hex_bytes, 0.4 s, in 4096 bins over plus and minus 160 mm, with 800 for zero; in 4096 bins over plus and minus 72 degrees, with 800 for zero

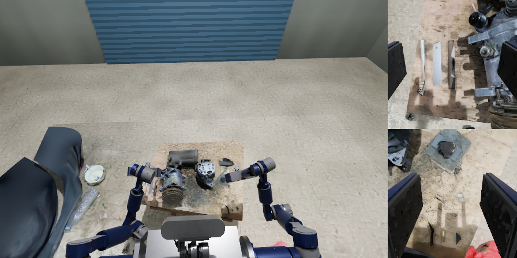R 230 1025 577, -9 92 39, 98 0 22, 42. L -252 1032 610, 2 89 46, 100 -1 -4, 69. Camera 1230, 0 73 68, 100 0 0

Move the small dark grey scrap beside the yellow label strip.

done
